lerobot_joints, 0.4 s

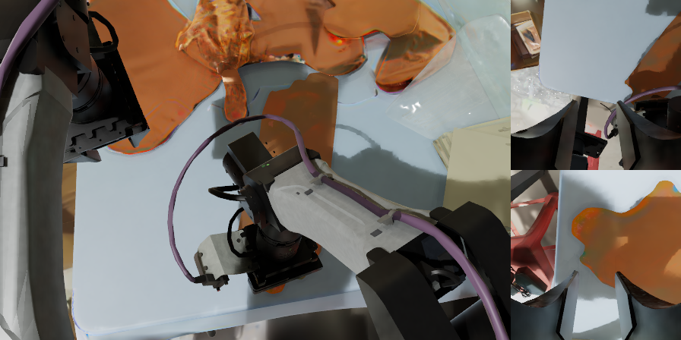R joints 34 99 62 -51 -8 -80, 248 3 39, -6 12 -99, 91 41 -1, 40. L joints 9 87 103 -79 -7 -14, 298 211 284, 42 19 -89, 42 -91 0, 41. Camera 2 6 721, 51 8 -86, 4 -100 -7
{"right_j1.pos": 34.0, "right_j2.pos": 99.3, "right_j3.pos": 61.6, "right_j4.pos": -51.3, "right_j5.pos": -7.7, "right_j6.pos": -80.3, "right_grip.pos": 46, "left_j1.pos": 8.8, "left_j2.pos": 86.7, "left_j3.pos": 102.6, "left_j4.pos": -79.1, "left_j5.pos": -7.3, "left_j6.pos": -14.3, "left_grip.pos": 47}

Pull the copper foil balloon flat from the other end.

{"right_j1.pos": 32.6, "right_j2.pos": 95.6, "right_j3.pos": 68.0, "right_j4.pos": -61.6, "right_j5.pos": -7.8, "right_j6.pos": -81.8, "right_grip.pos": 47, "left_j1.pos": 8.8, "left_j2.pos": 86.7, "left_j3.pos": 102.6, "left_j4.pos": -79.1, "left_j5.pos": -7.3, "left_j6.pos": -14.3, "left_grip.pos": 46}
